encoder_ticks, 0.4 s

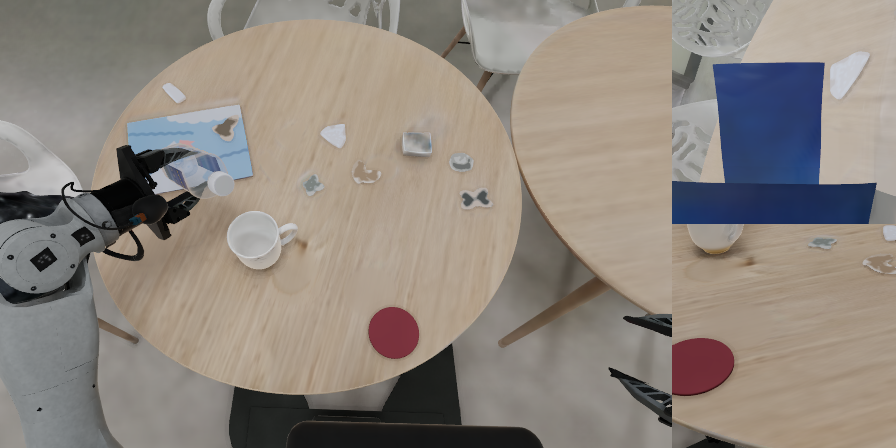R joints -154 -53 160 -113 43 5 89, 192 -343 215, 45 77 -45, 85 -52 -3, 82. L joints 97 -61 -119 -113 14 -15 -68, 450 278 204, 75 -55 -38, -56 -22 -80, 57. Camera 107 37 759, 41 2 -91, 4 -100 0
291,1444,3863,763,2537,2110,3057,82,3153,1350,696,759,2211,1882,1274,57

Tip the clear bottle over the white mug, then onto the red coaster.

291,1444,3863,763,2537,2110,3057,82,3241,1304,713,635,2491,1723,1439,17
